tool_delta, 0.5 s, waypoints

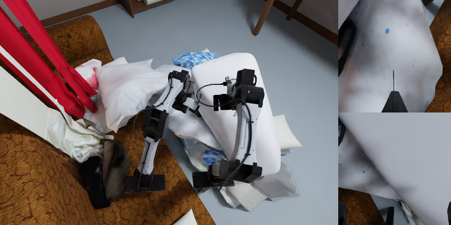R 248 680 433, -4 90 44, 100 2 4, 98. L 74 849 497, 24 95 -18, -50 -3 -86, 0. Camera 975, -1 87 50, 100 1 0

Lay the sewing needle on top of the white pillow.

R500500500 L441548395530507448500
